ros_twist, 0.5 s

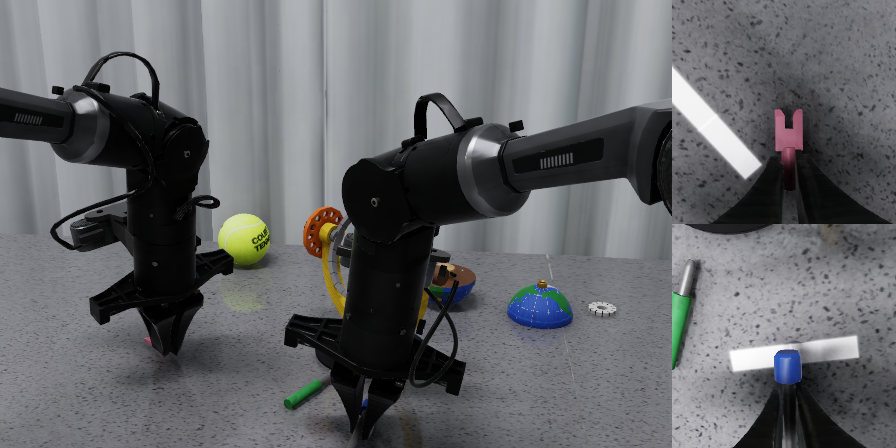R 286 -28 18, 22 14 -97, -14 -98 -17, 5. L 394 181 22, 23 14 -96, 75 -66 9, 6. Camera -311 -83 391, 94 12 -32, 13 -99 0

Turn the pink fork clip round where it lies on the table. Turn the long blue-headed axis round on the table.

right_twist: {linear: {x: -0.010, y: -0.046, z: 0.000}, angular: {x: 0.01, y: 0.01, z: -0.70}}
right_gripper: {position: 0.001}
left_twist: {linear: {x: -0.008, y: 0.008, z: -0.001}, angular: {x: 0.02, y: 0.00, z: -0.68}}
left_gripper: {position: 0.000}
